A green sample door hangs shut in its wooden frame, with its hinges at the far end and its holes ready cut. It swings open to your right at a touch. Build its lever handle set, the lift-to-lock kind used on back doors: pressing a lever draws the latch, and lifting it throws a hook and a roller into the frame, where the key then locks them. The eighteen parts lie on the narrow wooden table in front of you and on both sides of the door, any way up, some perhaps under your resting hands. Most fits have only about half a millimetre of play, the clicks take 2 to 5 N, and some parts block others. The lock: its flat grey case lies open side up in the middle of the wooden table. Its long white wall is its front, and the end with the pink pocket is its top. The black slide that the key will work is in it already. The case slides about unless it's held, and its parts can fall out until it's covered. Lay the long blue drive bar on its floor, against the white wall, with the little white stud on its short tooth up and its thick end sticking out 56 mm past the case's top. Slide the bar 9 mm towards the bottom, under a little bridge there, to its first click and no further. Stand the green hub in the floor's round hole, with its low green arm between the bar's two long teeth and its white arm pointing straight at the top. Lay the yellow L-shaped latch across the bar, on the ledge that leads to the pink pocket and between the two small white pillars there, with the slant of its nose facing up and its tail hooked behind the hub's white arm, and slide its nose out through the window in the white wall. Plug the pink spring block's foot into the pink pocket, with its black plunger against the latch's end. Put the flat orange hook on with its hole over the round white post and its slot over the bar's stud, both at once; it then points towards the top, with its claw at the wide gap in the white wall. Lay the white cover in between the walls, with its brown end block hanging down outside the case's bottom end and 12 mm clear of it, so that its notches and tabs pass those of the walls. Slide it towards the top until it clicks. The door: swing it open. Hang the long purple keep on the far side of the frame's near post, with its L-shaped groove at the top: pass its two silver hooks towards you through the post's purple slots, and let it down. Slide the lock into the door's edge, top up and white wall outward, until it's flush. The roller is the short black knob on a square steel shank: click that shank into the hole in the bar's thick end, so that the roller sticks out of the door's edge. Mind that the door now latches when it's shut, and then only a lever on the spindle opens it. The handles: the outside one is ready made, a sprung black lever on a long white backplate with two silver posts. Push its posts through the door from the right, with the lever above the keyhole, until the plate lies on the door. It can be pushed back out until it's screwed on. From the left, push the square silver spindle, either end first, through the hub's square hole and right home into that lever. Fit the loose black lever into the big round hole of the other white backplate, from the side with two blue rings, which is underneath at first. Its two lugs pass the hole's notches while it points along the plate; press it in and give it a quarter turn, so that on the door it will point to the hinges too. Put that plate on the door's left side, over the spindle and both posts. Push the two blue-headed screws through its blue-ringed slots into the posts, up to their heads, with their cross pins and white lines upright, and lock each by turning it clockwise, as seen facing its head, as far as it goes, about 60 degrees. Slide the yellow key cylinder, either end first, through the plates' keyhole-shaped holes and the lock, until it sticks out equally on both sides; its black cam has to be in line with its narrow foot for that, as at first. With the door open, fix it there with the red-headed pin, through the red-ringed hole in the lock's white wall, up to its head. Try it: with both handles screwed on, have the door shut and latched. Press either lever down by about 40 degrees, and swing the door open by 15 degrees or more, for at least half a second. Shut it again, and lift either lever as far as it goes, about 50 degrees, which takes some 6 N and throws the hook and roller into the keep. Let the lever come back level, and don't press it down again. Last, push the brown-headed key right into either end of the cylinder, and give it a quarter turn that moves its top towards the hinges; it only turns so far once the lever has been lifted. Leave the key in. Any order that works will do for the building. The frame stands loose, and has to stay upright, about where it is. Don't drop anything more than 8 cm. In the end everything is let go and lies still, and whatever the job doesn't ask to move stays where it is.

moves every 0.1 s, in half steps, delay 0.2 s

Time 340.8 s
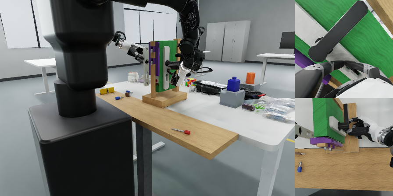C517 R528541499429501570550571550000e533472408 L498526526559551438571502570038e405454549

L502498504
L502498504
L502496504
L503496505
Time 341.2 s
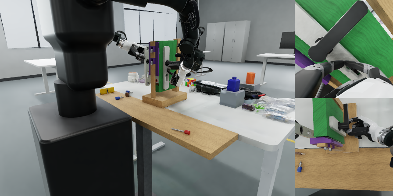C517 R528541499429501570550571550000e533472408 L499526526560551438571501570038e405456549

L502498504
hold
hold
hold
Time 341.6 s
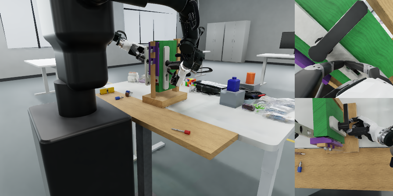C517 R528541499429501570550571550000e533472408 L500525526560551439571501570038e404456549

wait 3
R498502503
R493502505
R493500505
R495500503
R500500500
